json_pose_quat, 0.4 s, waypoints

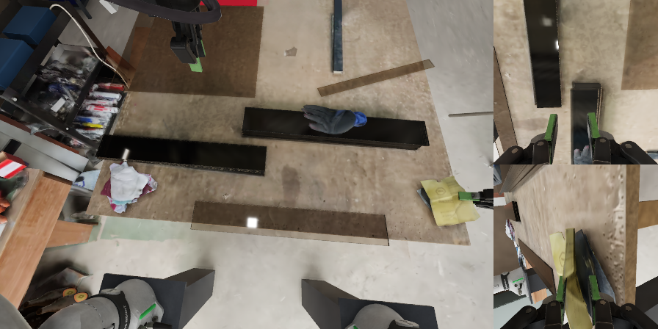R 366 -588 42, 11 86 -50, -7 -50 -87, 28. L 550 149 334, 0 0 -100, 100 0 0, 37. Camera 188 0 675, 35 7 -93, 8 -100 -4
{"right": {"position": [0.366, -0.588, 0.042], "rotation": [0.498, -0.864, 0.059, -0.032], "gripper": 0.028}, "left": {"position": [0.550, 0.149, 0.334], "rotation": [0.002, -0.706, -0.708, 0.000], "gripper": 0.037}}

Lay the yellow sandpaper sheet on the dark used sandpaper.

{"right": {"position": [0.363, -0.623, 0.060], "rotation": [0.498, -0.865, 0.059, -0.033], "gripper": 0.027}, "left": {"rotation": [0.003, -0.706, -0.708, 0.001], "gripper": 0.036}}
